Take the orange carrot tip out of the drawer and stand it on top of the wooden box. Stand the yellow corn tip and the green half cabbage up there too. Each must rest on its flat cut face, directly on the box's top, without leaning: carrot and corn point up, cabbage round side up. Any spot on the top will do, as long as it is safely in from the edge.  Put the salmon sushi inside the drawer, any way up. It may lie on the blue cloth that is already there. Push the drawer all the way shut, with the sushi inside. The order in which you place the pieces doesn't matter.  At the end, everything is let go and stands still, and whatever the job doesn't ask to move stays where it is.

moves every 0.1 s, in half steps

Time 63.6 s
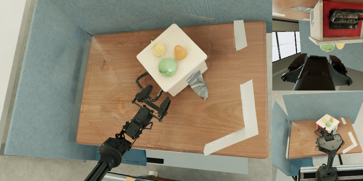C564 R453664297561510578579502438049

R506492477
R507494480
R505494483
R503494485
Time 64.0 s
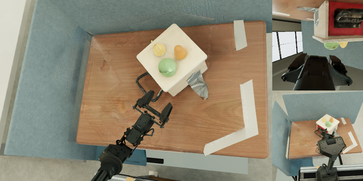C564 R455663293562510578578501438049

R504494487
R504496487
R504496489498500500500
R503496493
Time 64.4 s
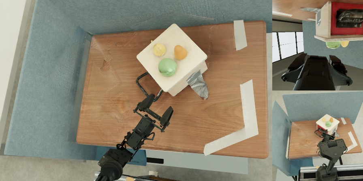C564 R455663291561511578578501438049

R502498498
hold
hold
hold
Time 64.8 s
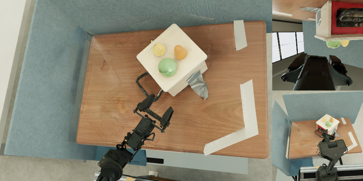C564 R455663291562511578578502438049

hold
hold
hold
hold
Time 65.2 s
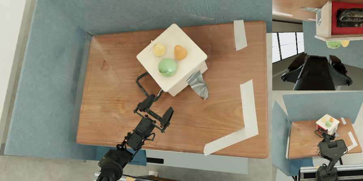C564 R455663291562511578578502438049

hold
hold
hold
hold
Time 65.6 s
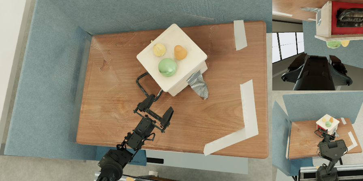C564 R455663291562511578578502438049

done
